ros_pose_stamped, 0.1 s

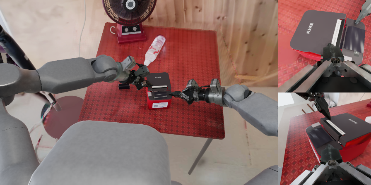R 548 -122 106, 21 86 -46, 97 -24 0, 0. L 580 -33 117, 29 -62 -73, -90 -43 1, 0. Camera -14 -44 1021, 52 6 -85, 11 -99 0
right_pose: {position: {x: 0.5478, y: -0.1225, z: 0.1063}, orientation: {x: -0.672, y: -0.527, z: -0.410, w: 0.321}}
right_gripper: {position: 0.0000}
left_pose: {position: {x: 0.5804, y: -0.0330, z: 0.1172}, orientation: {x: 0.787, y: -0.494, z: 0.312, w: 0.200}}
left_gripper: {position: 0.0000}

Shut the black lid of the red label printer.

right_pose: {position: {x: 0.5462, y: -0.1254, z: 0.0995}, orientation: {x: -0.678, y: -0.526, z: -0.404, w: 0.318}}
left_pose: {position: {x: 0.5782, y: -0.0322, z: 0.1074}, orientation: {x: 0.788, y: -0.495, z: 0.309, w: 0.197}}
